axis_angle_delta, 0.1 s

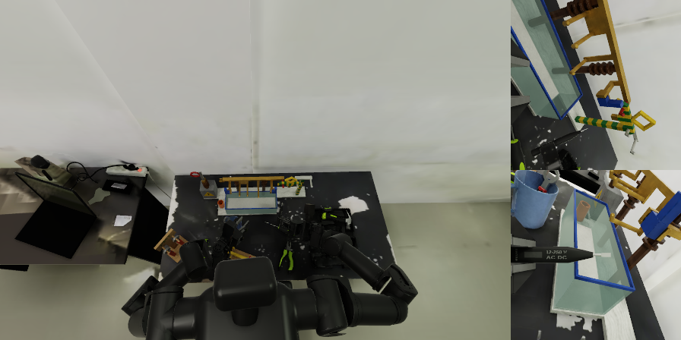R 364 -177 130, 52 66 -54, 24 -72 -65, 16. L 342 9 223, 71 -51 -48, -58 -81 1, 29. Camera 44 -28 1300, 46 -3 -89, -6 -100 0

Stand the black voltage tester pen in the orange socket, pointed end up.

right position: 0.2 3.0 0.4; rotation: 0.01 -0.91 0.41 12.1; gripper: 0.0
left position: 0.3 -0.8 0.2; rotation: -0.01 -0.28 -0.96 2.2; gripper: 3.0
